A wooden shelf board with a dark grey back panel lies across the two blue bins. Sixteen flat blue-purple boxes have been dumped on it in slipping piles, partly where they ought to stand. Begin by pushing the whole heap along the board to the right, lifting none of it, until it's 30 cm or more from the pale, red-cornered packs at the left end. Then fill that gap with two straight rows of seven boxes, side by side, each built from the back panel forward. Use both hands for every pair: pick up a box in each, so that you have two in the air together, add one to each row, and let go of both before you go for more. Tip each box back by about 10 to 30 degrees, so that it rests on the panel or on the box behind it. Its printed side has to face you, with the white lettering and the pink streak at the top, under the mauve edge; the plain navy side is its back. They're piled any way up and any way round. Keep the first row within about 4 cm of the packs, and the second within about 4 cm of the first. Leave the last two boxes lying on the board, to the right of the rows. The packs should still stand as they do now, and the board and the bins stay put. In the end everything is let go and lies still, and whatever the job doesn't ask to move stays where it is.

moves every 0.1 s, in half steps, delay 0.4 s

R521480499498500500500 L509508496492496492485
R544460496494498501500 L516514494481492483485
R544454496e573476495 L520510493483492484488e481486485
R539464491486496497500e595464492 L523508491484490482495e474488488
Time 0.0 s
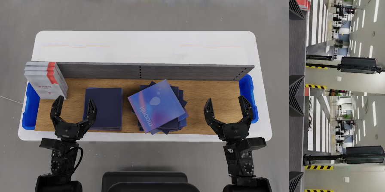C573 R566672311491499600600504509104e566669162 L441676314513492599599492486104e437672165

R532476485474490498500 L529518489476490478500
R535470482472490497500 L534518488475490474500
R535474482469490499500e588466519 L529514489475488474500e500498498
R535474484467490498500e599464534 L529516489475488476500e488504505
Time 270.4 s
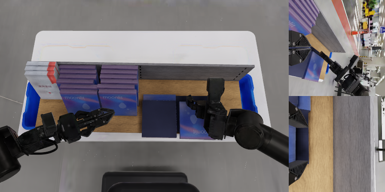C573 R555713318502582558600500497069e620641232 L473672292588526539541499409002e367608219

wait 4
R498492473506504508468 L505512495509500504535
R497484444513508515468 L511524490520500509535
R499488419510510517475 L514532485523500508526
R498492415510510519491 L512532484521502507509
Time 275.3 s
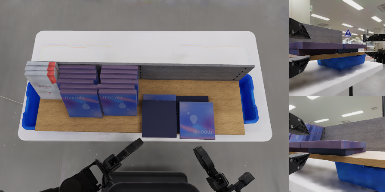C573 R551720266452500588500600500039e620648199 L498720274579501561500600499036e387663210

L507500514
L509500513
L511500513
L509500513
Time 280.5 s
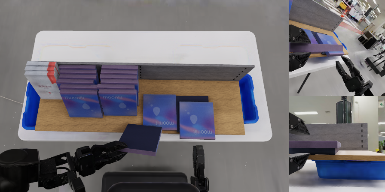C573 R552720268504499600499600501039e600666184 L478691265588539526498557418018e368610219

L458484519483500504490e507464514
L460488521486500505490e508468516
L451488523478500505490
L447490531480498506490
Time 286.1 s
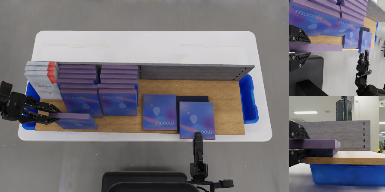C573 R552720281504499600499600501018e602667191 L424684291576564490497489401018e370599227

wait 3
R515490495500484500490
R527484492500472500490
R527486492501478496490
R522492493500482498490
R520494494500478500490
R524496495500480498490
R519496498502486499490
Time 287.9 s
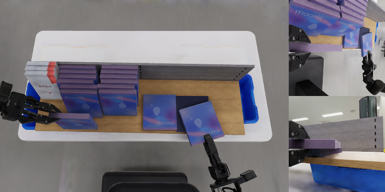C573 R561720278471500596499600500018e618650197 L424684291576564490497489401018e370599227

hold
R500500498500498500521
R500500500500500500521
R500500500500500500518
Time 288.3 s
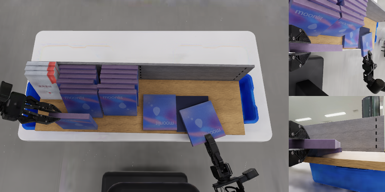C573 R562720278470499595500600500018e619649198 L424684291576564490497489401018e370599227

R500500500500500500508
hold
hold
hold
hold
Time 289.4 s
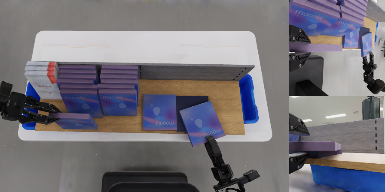C573 R563719274470498595499600502037e618650196 L424684291576564490497489401018e370599227

R472500487499524504500
R480500491500520502500
R483500492500524498500
R476500490500526502500
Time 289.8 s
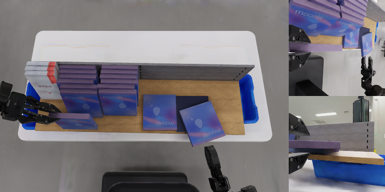C573 R560720267489499599500600501037e613654190 L424684291576564490497489401018e370599227

R489500495500516502500e462522470
R490500498500512502500e469516474
R493502494500514500500
R487502493500514500500
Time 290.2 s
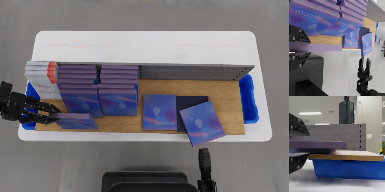C573 R556720265505499600500600501037e603663183 L424684291576564490497489401018e370599227

R489502493500514500500
R491500496500516500500
R493502496498512500500
R497502497498506500500
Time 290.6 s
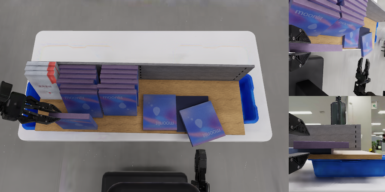C573 R554720264513499599499600501037e596667179 L424684291576564490497489401018e370599227

hold
hold
hold
R505502515
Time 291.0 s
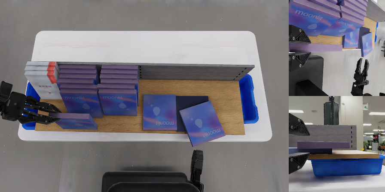C573 R552720263520500598499600500037e591670178 L424684291576564490497489401018e370599227

R509500533
R511496542
R510496537
R510496529502502499500e496506507
R506496518e494504499
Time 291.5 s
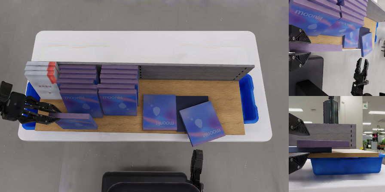C573 R552720267520501598499600499037e591670179 L424684291576564490497489401018e370599227

R503500513
R503502513
R504498517
R506498518
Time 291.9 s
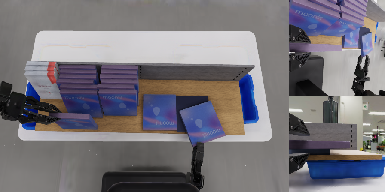C573 R554720271521499598500600501037e591671181 L424684291576564490497489401018e370599227

R506498518
R506498516
R504498509
R503498503
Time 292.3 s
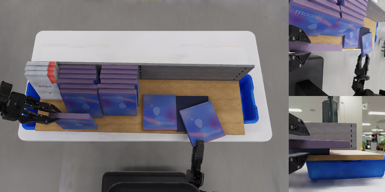C573 R554720274521500598499600500037e591672182 L424684291576564490497489401018e370599227

hold
hold
hold
hold
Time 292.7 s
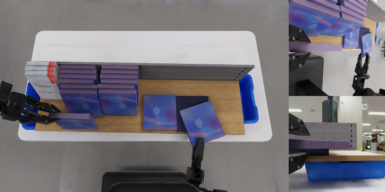C573 R554720276521500598500600500037e591672183 L424684291576564490497489401018e370599227

R502500500500500500462
R500500500500500500462
R500500500500500500472
R500500500500500500482
R500500500500500500482
R500500500500500500482
hold
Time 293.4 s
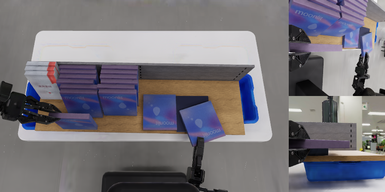C573 R555720276521500598500600500018e592672183 L424684291576564490497489401018e370599227

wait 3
R500472500
R500442500
R488436497503494497490
R481446495502488490490
R470460495502480482490e525486508
R462468495503474478490e526486510
R462482487504470476490
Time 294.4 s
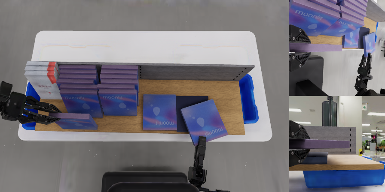C573 R555711275520499598501600501018e594670184 L424684291576564490497489401018e370599227

R462482489504470474490
R463478491505470472490
R459476490504470474490e530478511
R461478491505470472490e530472497
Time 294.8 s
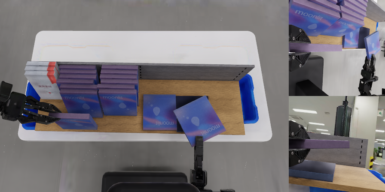C573 R547704274501495600517598504018e600667188 L424684291576564490497489401018e370599227

R466484488505472472490
R467484490505472472490
R465480492504470474490
R466480494504470474490e539456509
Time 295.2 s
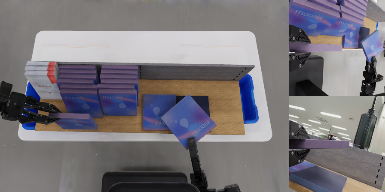C573 R539699273479494598534593513018e607663193 L424684291576564490497489401018e370599227

R466480498504472474490e536454511
R468482503504474474490
R466482506506472475490
R467480511506470475490
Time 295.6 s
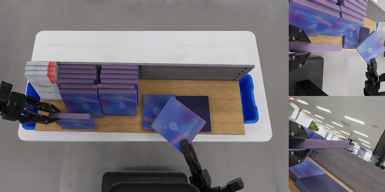C573 R531696271458498591547585524018e614655196 L424684291576564490497489401018e370599227

R468482513506472475490
R468480513508472475490
R466480512508472475490
R466478512507472473490
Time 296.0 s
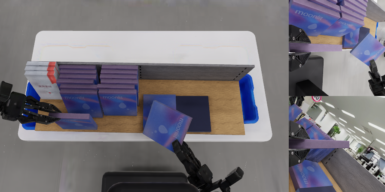C573 R524694271442505581555576534018e620647200 L424684291576564490497489401018e370599227

R466478512506472475490
R466476514508472475490
R466478514508472475490
R465476516508472477490
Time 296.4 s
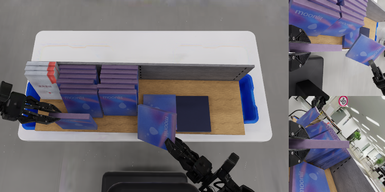C573 R516692272427517566560562550018e626637207 L424684291576564490497489401018e370599227

R466476514508472477490
R463474516508472475490
R463474516508470475490
R462474520508470477490
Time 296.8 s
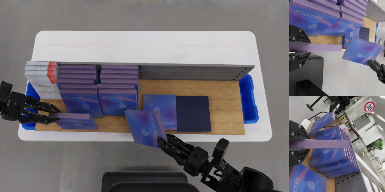C573 R510691273420528553559551562018e628630212 L424684291576564490497489401018e370599227

R462474522509472478490
R461474526509472478490
R461478528509472478490
R461480536509472478490
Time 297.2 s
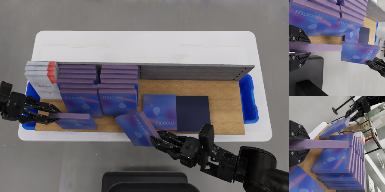C573 R503689275417544535553539575018e627630218 L424684291576564490497489401018e370599227

R461482536508472477490
R460482538509472478490e431542607
R459484535509472478490e422528611
R457484533508472477490
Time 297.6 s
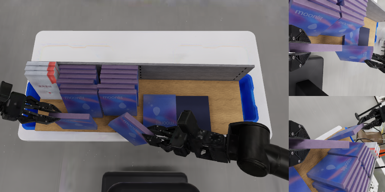C573 R496688277421558520542528586018e621637232 L424684291576564490497489401018e370599227

R458488531506470477490
R473490520503482486490
R477492517503486488490
R480500514502484484490
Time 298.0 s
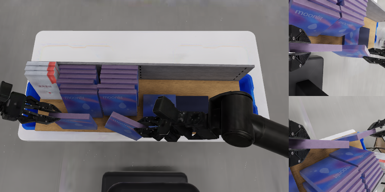C573 R490687283430571507527518595018e608643251 L424684291576564490497489401018e370599227

R473494516504482484490
R483496510502490492490e475460535
R487496509501492494490e485458527
R495502511502492490490
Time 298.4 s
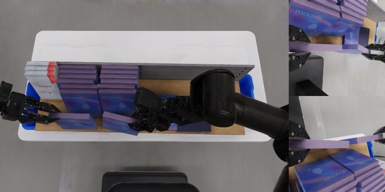C573 R484686287439579498515513598018e596638266 L424684291576564490497489401018e370599227

R487500511502490490490
R486500507502488490490
R487498509502490490490e471454526
R488498507502492492490e478452522
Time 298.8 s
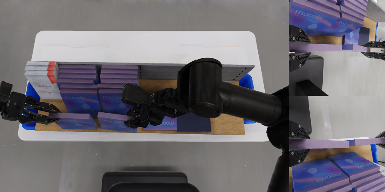C573 R482685289443582496510512599018e590633272 L424684291576564490497489401018e370599227

R496500507501496494490
hold
hold
hold
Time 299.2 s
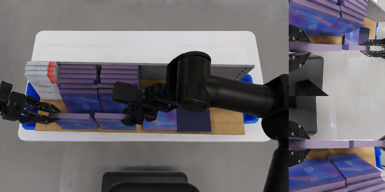C573 R480685290449586493503510599018e585627276 L424684291576564490497489401018e370599227

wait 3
R500510516 L500512516
R499518531 L501520529
R501518531 L501516529
R501514523 L502512527
R501512521 L501512523
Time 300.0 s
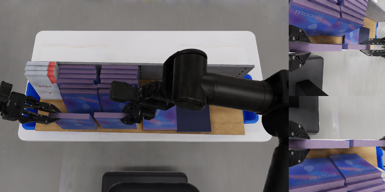C573 R480687292450586492503510599018e584625277 L424686293576565490496489401018e369603227

R500512518 L499516514
R501510515 L497514512
R500506508 L499510506
R500506508 L499508506
